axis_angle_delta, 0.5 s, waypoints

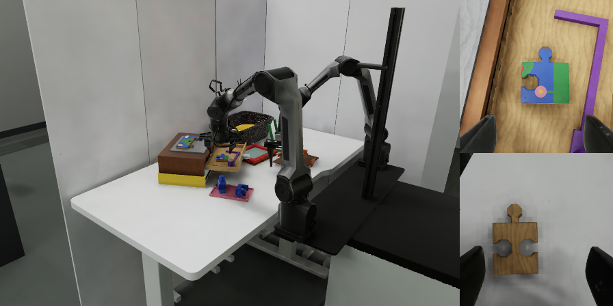R 225 0 53, -18 40 -90, 88 47 3, 70. L 378 166 128, 33 -42 -85, -79 -62 0, 59. Camera -441 1112 636, 59 -71 -38, -77 -64 1

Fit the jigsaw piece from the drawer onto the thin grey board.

right position: -1.6 -0.2 -1.1; rotation: -0.17 0.57 0.81 2.7; gripper: 7.1
left position: 0.0 0.0 0.0; gripper: 5.9
